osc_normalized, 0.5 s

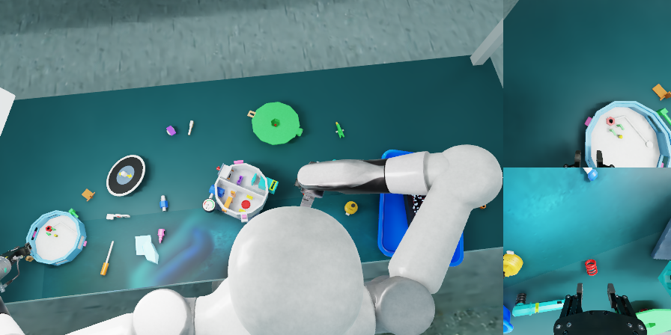R 375 -148 82, 23 -6 -97, 39 92 4, 39. L 258 754 89, 50 12 -86, 26 -97 2, 24. Camera 8 51 1260, 36 -2 -93, -9 -100 -1

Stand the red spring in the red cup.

[-0.029, -0.002, -0.116, -0.057, -0.033, 0.183, -0.14, 0.002, 0.000, 0.001, 0.000, 0.000, 0.000, 0.27]
